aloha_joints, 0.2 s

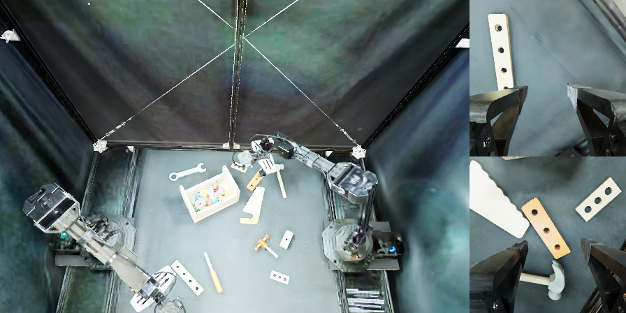R joints -45 21 -1 17 66 -73, 289 -107 93, -13 22 -97, 92 38 -3, 58. L joints -37 -10 37 1 55 6, -173 229 107, -7 -11 -99, -72 70 -3, 42. Camera -225 26 1227, 45 -3 -89, 1 -100 4
[-0.648, -0.178, 0.642, 0.013, 0.963, 0.113, 0.71, -0.788, 0.370, -0.025, 0.291, 1.152, -1.274, 0.98]

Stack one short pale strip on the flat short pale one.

[-0.648, -0.178, 0.642, 0.013, 0.963, 0.113, 0.71, -0.758, 0.404, -0.142, 0.248, 1.153, -1.054, 1.00]
